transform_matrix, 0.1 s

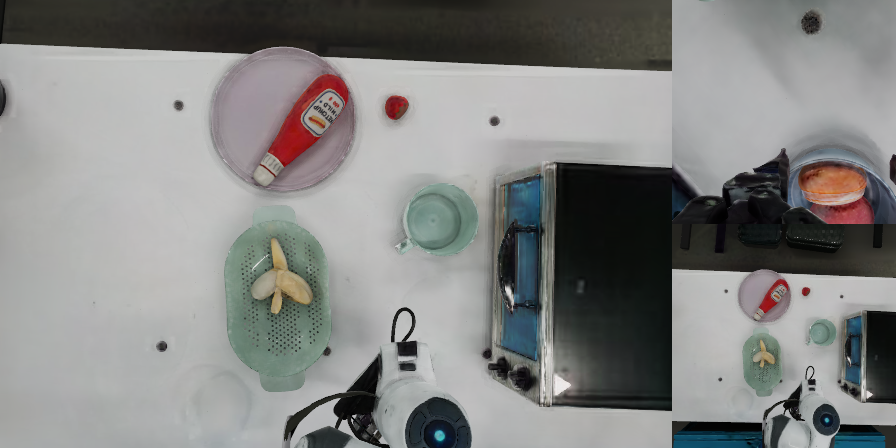R 270 -80 103, -11 5 -99, 75 -66 -12, 63. Camera 509 24 1058, 4 -3 -100, 2 -100 3
matrix: 0.656 0.746 -0.114 0.270 0.754 -0.656 0.049 -0.080 -0.038 -0.118 -0.992 0.103; gripper: 0.063

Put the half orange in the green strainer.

matrix: 0.655 0.744 -0.130 0.256 0.754 -0.654 0.059 -0.094 -0.041 -0.136 -0.990 0.097
